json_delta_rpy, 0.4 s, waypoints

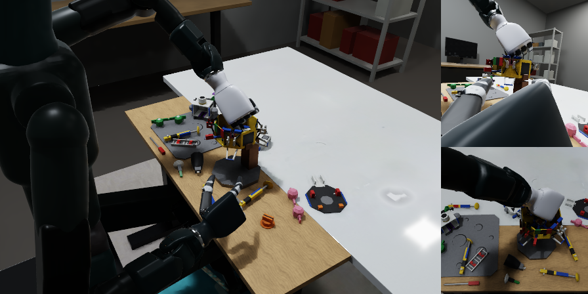R 342 -207 151, 62 73 27, 74 -67 10, 57, tips -26 40 215, -20 111 209, -28 67 143, -46 80 131, -69 90 130. L 493 -59 158, 37 -10 -92, -25 -97 1, 19, tips 8 75 217, 2 114 213, 16 74 153, 34 84 140, 58 94 142. Camera -34 -789 747, 42 69 -58, 85 -52 -1

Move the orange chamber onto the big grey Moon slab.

{"right": {"position": {"x": 18.9, "y": -2.6, "z": 13.6}, "rotation": {"roll": -11.8, "pitch": -0.5, "yaw": 14.2}, "grip": 0.33, "thumb": {"thumb_x": -2.7, "thumb_y": 13.0, "thumb_z": -0.3}, "index": {"index_x": -1.7, "index_y": -7.9, "index_z": -1.2}}, "left": {"position": {"x": -5.8, "y": -1.3, "z": 21.3}, "rotation": {"roll": 0.0, "pitch": 0.1, "yaw": -0.1}, "grip": 0.29}}
